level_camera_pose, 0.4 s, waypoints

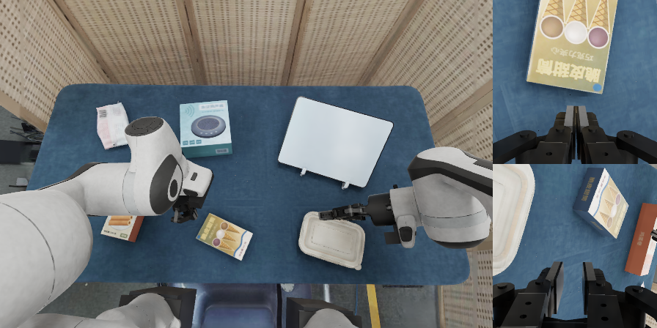R 218 693 139, -82 57 1, -57 -81 -10, 16. L -143 728 149, 12 95 -30, -25 -26 -93, 1. Camera 847, 1 93 38, 100 -1 0
R555673285418557501443419490016 L464682287512595470475474407001

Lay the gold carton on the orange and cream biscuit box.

R527682274435568466439427469004 L463685288509595470473473408000
